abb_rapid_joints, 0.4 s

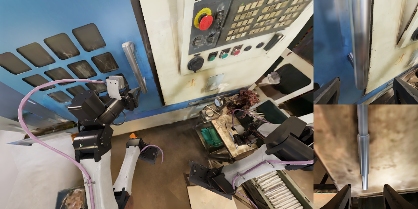R joints -30 133 62 -24 7 -57, 262 -387 52, -14 -7 -99, 46 -89 0, 35. L joints 24 37 62 -46 27 2, 229 231 551, 95 -6 -32, -2 -99 13, 59. Camera 55 -6 890, 35 29 -89, 33 -93 -17
T_ROB_R: MoveAbsJ [-30.1,133.3,62.1,-23.9,7.3,-57.1], vmax, fine, tool0;
T_ROB_R: g_MoveTo 35.4;
T_ROB_L: MoveAbsJ [24.3,37.2,62.4,-45.8,26.5,1.8], vmax, fine, tool0;
T_ROB_L: g_MoveTo 59.1;

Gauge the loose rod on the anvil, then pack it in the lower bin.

T_ROB_R: MoveAbsJ [-29.8,140.0,62.8,-18.2,7.2,-56.5], vmax, fine, tool0;
T_ROB_R: g_MoveTo 35.7;
T_ROB_L: g_MoveTo 60.3;
